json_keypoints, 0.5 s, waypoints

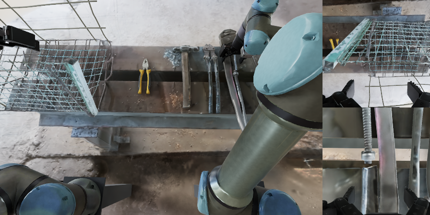R 620 -322 33, 0 3 -100, 0 100 3, 83. L 372 357 413, 45 -1 -89, 2 100 0, 88. Camera 73 -2 763, 38 2 -93, 2 -100 -1
{"right": {"points": [620.4, -325.8, 152.6, 620.4, -374.2, 31.2, 620.5, -270.7, 34.1]}, "left": {"points": [318.0, 358.1, 520.0, 373.5, 410.3, 412.9, 371.4, 302.8, 413.3]}}

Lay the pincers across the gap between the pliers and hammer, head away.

{"right": {"points": [620.3, -325.2, 182.0, 619.8, -362.9, 60.9, 619.9, -280.8, 63.2]}, "left": {"points": [318.0, 358.1, 520.0, 373.5, 410.4, 412.9, 371.4, 302.8, 413.3]}}
